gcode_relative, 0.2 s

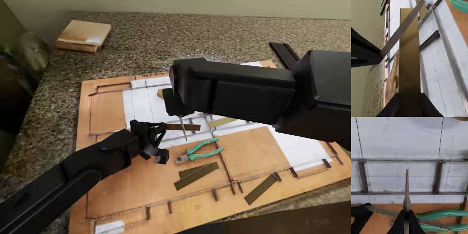R 519 44 122, 5 0 -100, 14 -99 1, 5. L 491 100 87, 57 -74 -37, -53 1 -85, 22. Camera 284 110 506, 50 -11 -86, -9 -99 8

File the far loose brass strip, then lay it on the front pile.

T1 G91 G1 X0.6 Y0.1 Z0.0 A0.0 B0.0 C0.0 S0.0
T2 G91 G1 X0.0 Y0.0 Z0.0 A0.0 B0.0 C0.0 S8.8
